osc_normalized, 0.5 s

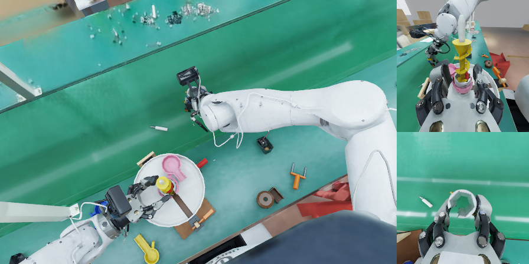R 598 -161 115, 69 5 -72, 6 -100 0, 54. L 322 66 237, 17 -99 1, -99 -17 1, 50. Camera 216 4 910, 29 -14 -95, -44 -90 0

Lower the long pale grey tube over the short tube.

[-0.148, 0.185, 0.313, 0.017, 0.022, 0.189, 0.78, -0.022, 0.251, 0.127, 0.076, 0.056, 0.025, 0.14]
